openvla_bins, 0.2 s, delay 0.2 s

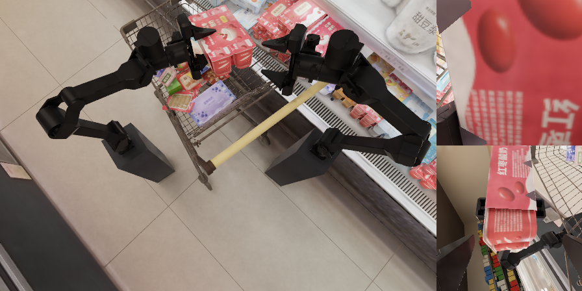R 128 -235 647, -89 -31 33, 12 53 84, 85. L -13 -304 709, 94 -32 9, -11 -55 -83, 60. Camera 1149, 1 -24 -97

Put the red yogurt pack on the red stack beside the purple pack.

119 124 131 127 130 130 255 128 128 128 128 128 128 145
